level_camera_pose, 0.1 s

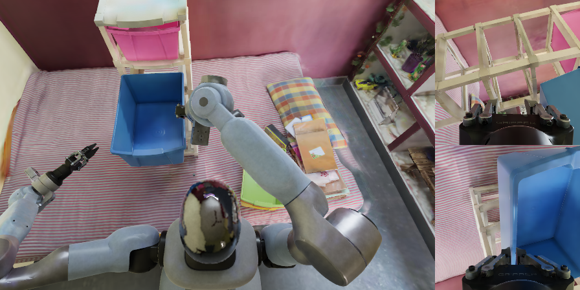R -94 629 495, -31 79 53, -94 -31 -9, 9. L -482 859 502, 64 0 77, 20 -97 -16, 43. Camera 1313, 2 86 52, 100 -2 0
R476657374469579553406469491009 L380715375564500577520403484043

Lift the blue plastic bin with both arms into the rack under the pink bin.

R476657376469578554406468491000
